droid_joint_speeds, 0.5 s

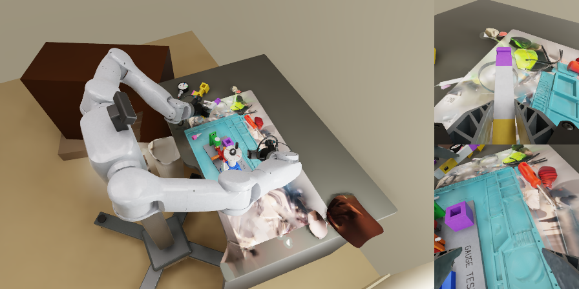R joints -9 -67 -31 -42 82 4 59, 538 -41 85, 3 76 -65, 94 -24 -24, 81. L joints 32 -22 11 -115 -98 -22 58, 457 304 65, 79 25 -56, 37 -92 11, 20. Camera 68 -577 1118, 26 51 -82, 89 -45 0

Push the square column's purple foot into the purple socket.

[0.00, 0.00, 0.00, 0.00, 0.00, 0.00, 0.00, 0.00, 0.09, 0.11, 0.13, 0.19, 0.47, -0.20, -0.70, 0.95]
